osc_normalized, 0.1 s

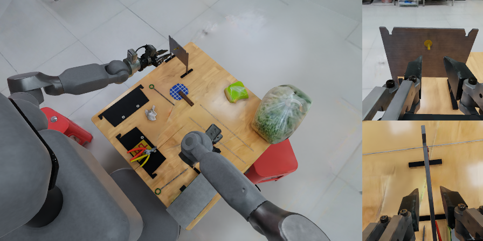R 432 -69 169, 34 2 -94, 8 -100 0, 29. L 641 426 183, 95 -5 -30, -6 -100 0, 28. Camera 171 -177 1111, 26 28 -93, 73 -68 0

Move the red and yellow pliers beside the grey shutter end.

[-0.002, 0.003, 0.015, 0.000, 0.000, 0.000, 0.31, 0.000, 0.000, 0.000, 0.000, 0.000, 0.000, 0.35]
